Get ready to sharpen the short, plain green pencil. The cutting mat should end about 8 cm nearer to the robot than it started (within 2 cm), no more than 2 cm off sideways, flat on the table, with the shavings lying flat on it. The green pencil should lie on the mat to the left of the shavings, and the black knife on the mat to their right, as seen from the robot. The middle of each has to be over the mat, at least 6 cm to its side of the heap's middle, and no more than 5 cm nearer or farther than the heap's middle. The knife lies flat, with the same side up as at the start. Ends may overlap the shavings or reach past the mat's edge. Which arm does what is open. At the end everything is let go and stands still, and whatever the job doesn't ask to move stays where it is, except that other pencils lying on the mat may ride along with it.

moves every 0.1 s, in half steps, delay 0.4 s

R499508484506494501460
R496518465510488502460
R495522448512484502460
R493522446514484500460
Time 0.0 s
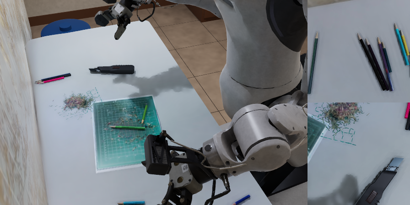C543 R454658511435559452440499580121e569643546 L491648341418556491489500599121e596646397

R493522444514482500460
R493522446514482502470
R493524446514482502486
R493522444514482502495
R493522446514482502500
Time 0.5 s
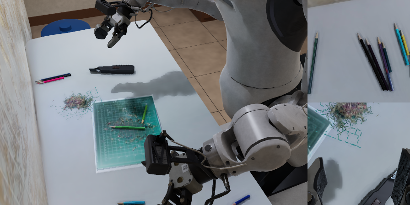C543 R453664501441564452431490571048e564644546 L491648341418556491489500599121e596646397

R495522446514482500500
R495524446514482500500
R493522446514482502500
R493522446516482503500
R493522446516482503500
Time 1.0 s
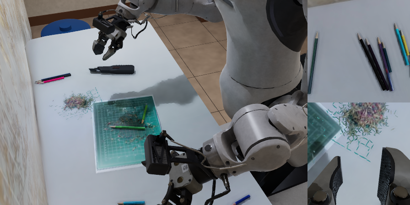C543 R452670489446569452422481559034e557646546 L491648341418556491489500599121e596646397

R493522446514482502500
R493524448514484500500
R491522448514484500500
R491522444514482502500
R493522444514482502500
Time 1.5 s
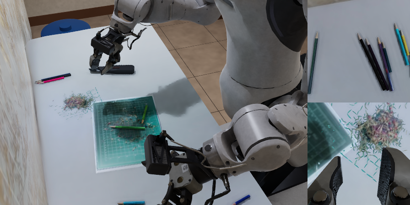C543 R450676475453575454414472542034e545647543 L491648341418556491489500599121e596646397

R495522444514484500500
R493522446514484500500
R491522444514482502500
R491522446516482503500
R493520444514482502500e450490473
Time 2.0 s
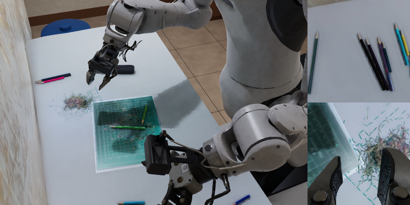C543 R449683463459581459409467525034e535648536 L491648341418556491489500599121e596646397

R493520444514484502500e448486475
R490522450516484503500
R490522450516482503500
R493522446514482500500
R496512465508490501500
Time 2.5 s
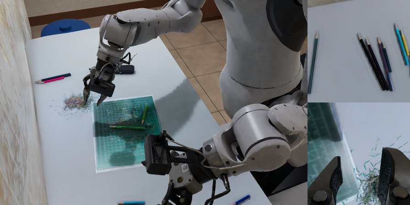C543 R447689450464586463407464506034e525647528 L491648341418556491489500599121e596646397

R495510469506492501500e468484484
R495514469508490501500e464482484
R493514472510490502500
R495508483506494501500
R499506484504494501500
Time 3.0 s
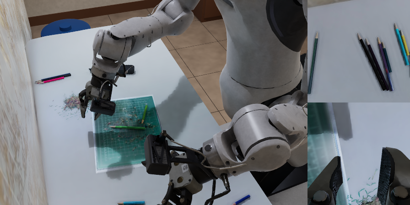C543 R446695440467589468407463492034e517644520 L491648341418556491489500599121e596646397

R497508483506494501500
R499508484504494501500e477486492
R498506486502496500500e476486498
R493506493506496503500
R495504491504496503500
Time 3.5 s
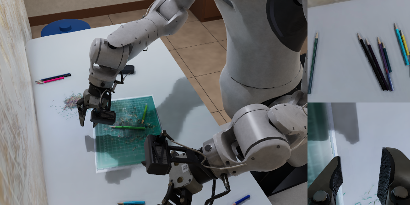C543 R445697436468591472408463484034e512642517 L491648341418556491489500599121e596646397

R498504487502496500500
R498504489502496500500
R499502492
R501500496e490494500
Re489494502
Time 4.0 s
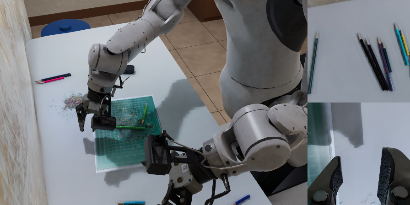C543 R445699433469591473409463480034e508639515 L491648341418556491489500599121e596646397

R496498501
hold
hold
hold
R496502497
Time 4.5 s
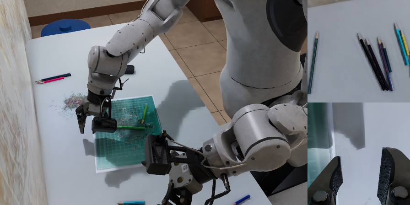C543 R445700432469591474410463478034e507638514 L491648341418556491489500599121e596646397

R496508497
R498510500
R500508500
R500508498
R500508498
R500508498
R500508500e489492502
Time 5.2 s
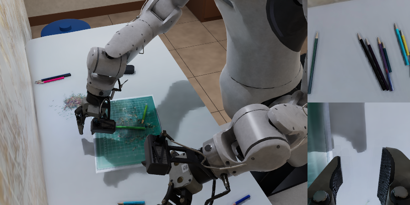C543 R444701432469591474410463478034e507638514 L491648341418556491489500599121e596646397

R502508500e489492502
R497508504
R498508502
R500508500
R500508498
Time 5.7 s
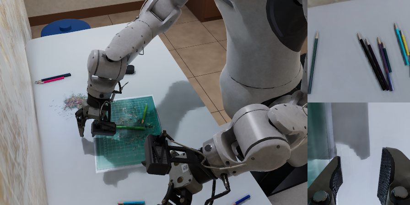C543 R444703432469591473410463479034e506638514 L491648341418556491489500599121e596646397

R502508498
R500508500
R500508500
R502510500
R504512503
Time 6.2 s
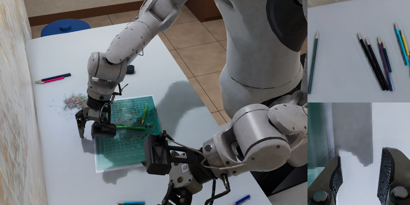C543 R444705432469591474410463478034e505637514 L491648341418556491489500599121e596646397

R500500500
R500500500500500500500
hold
hold
hold
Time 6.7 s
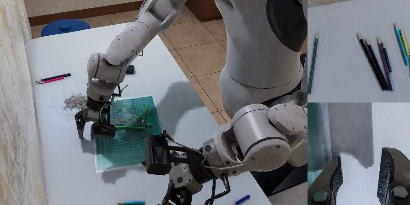C543 R443706431468591473410462479034e505637514 L491648341418556491489500599121e596646397

hold
R508506503 L503506517496506497460
R511510506 L504514535495512495460
R523508510 L506520550492518490460
R530508513 L507522552492520490460
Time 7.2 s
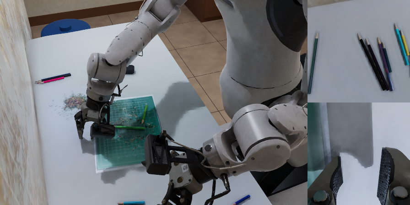C543 R443705431468591473410462479034e506637514 L491648341418556491489500599121e596646397

R538508517 L507522554492520490460e539494486
R541508521 L509524554490518490464e542492481
R545508522 L509524556490520490480
R547508522 L508524558492520490492
R547508522 L509522556490520490500
